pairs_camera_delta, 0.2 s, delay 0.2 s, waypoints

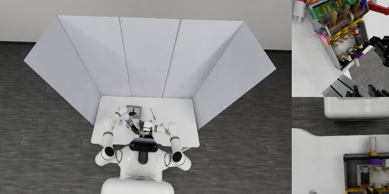R 21 368 1413, 4 34 94, -100 1 4, 5. L -91 375 1358, 40 79 45, 75 0 -66, 26. Camera 1504, 1 -50 -87

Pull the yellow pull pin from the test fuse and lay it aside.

R: position x=+12 y=-8 z=-25 rotation rx=+0.0 ry=-0.1 rz=+0.3 grip=-5 | L: position x=+1 y=+0 z=+0 rotation rx=-0.1 ry=-0.4 rz=-0.1 grip=-1
